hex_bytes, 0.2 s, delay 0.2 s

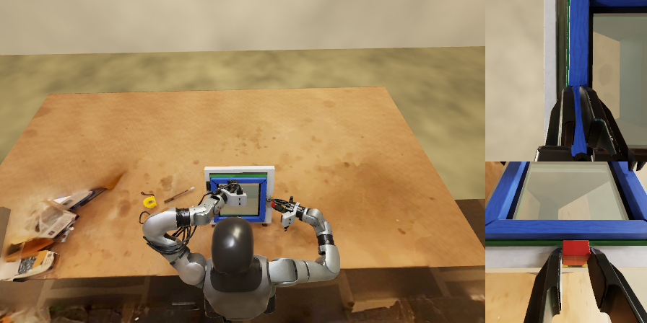R 135 871 358, -86 26 44, -1 -87 50, 22. L -25 774 403, 47 45 76, -1 86 -51, 7. Camera 1034, 0 84 55, 100 0 0

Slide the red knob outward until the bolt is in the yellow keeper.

7E78087EA8098087FDFFF6B68526DB7FC7FA7FAEE1
